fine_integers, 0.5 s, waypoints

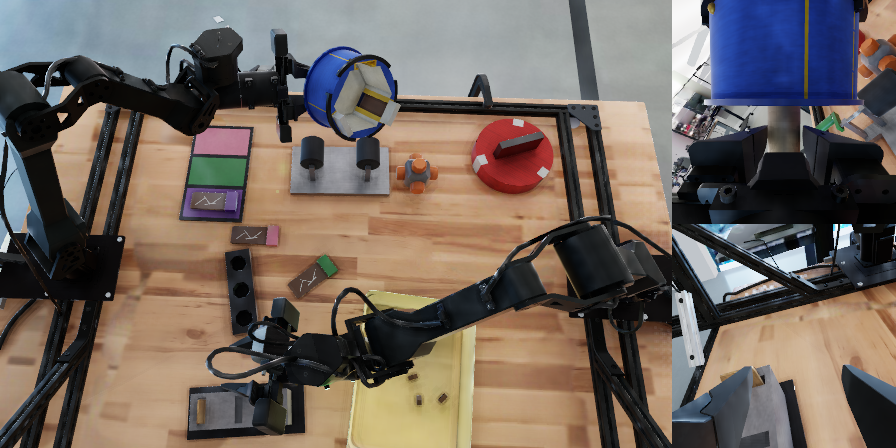R -170 149 129, -6 93 -37, 97 -4 -25, 51. L 297 39 166, 23 -96 -16, -59 -1 -81, 30. Camera -232 -10 863, 37 3 -93, 4 -100 -1
-16963,14884,12917,-15840,-12835,-8009,5120,29688,3929,16635,9231,-20279,18564,2992

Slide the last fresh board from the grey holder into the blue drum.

-23050,18488,10905,-14074,-15371,-9459,5248,29687,3928,16632,9224,-20270,18580,0
